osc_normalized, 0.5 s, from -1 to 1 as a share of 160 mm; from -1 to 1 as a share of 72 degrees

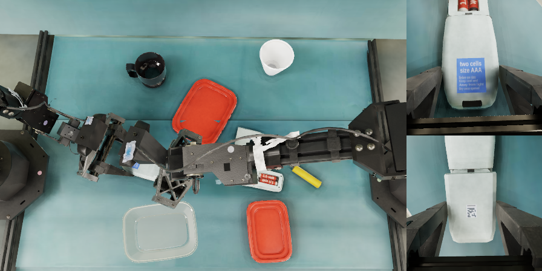R 4 81 61, 9 27 -96, 95 -33 0, 44. L 33 171 17, -27 -77 -58, -95 32 0, 52. Camera -144 7 835, 29 1 -96, 2 -100 0

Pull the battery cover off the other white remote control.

[0.078, -0.246, -0.011, -0.024, 0.008, 0.067, 1.00, -0.003, 0.004, -0.001, 0.001, 0.002, 0.001, 0.63]
